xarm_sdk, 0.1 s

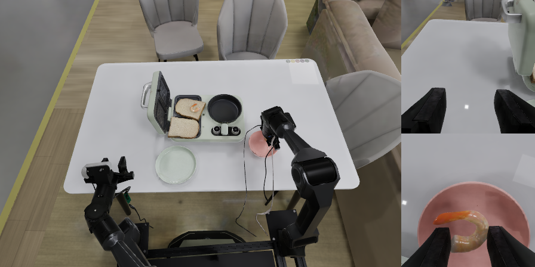R 386 -254 95, 14 -18 -97, -96 -28 -8, 31. L 226 334 218, 92 9 -37, 10 -100 -1, 43. Camera -84 15 957, 50 2 -87, 1 -100 -2
right.set_servo_cartesian([385.9, -254.1, 94.6, -175.1, -12.1, -74.7])
right.set_gripper_position(316)
left.set_servo_cartesian([226.5, 333.7, 218.4, -177.7, -68.1, 3.3])
left.set_gripper_position(442)

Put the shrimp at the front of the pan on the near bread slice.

right.set_servo_cartesian([386.0, -252.2, 96.9, -175.1, -12.0, -74.3])
right.set_gripper_position(282)
left.set_servo_cartesian([226.3, 333.5, 218.4, -177.9, -68.1, 3.6])
left.set_gripper_position(432)
